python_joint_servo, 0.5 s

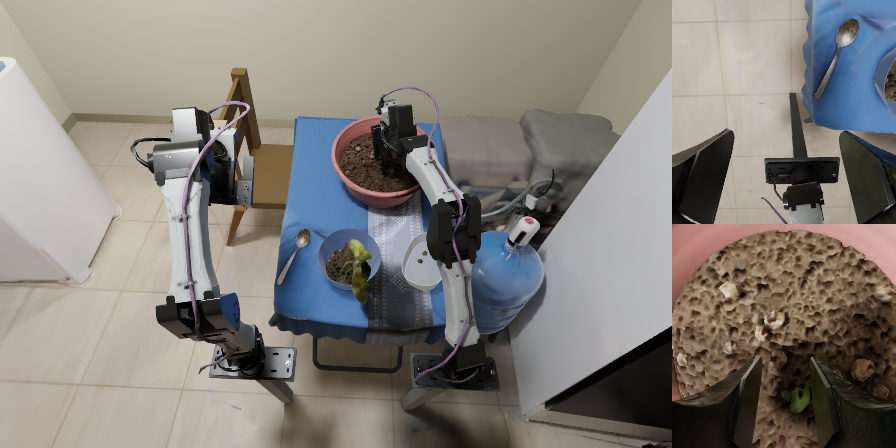R joints 16 136 125 -28 -1 -2, 605 -75 139, 74 23 -63, 30 -95 1, 39. L joints 11 86 111 -87 6 11, 279 291 317, 48 -2 -88, -3 -100 1, 87. Camera -176 32 988, 52 3 -86, 4 -100 0
right.servo_j([0.280, 2.378, 2.188, -0.494, -0.018, -0.026])
right.gripper.move(0.039)
left.servo_j([0.186, 1.502, 1.940, -1.518, 0.106, 0.184])
left.gripper.move(0.087)

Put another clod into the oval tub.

right.servo_j([0.296, 2.457, 2.214, -0.480, 0.004, 0.001])
right.gripper.move(0.040)
